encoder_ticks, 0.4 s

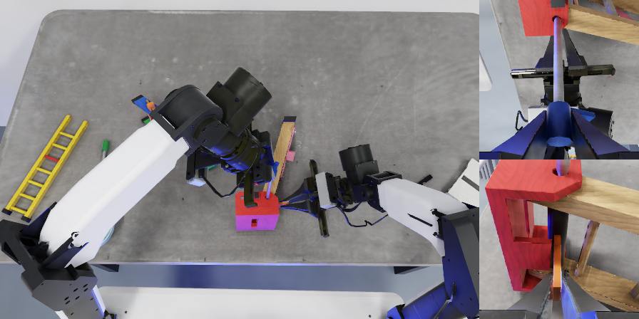R joints 15 98 43 -14 -60 -68, 255 -81 65, -7 88 -48, 100 8 0, 5. L joints -46 105 114 -75 20 -140, 254 -34 256, 0 -50 -86, 100 2 -1, 17. Camera 13 15 839, 41 1 -91, 2 -100 0
2223,3161,2542,1891,1368,1276,5,1524,3241,3348,1193,2272,450,17

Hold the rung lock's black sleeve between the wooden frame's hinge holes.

2225,3166,2548,1878,1398,1273,0,1524,3241,3349,1193,2271,450,0
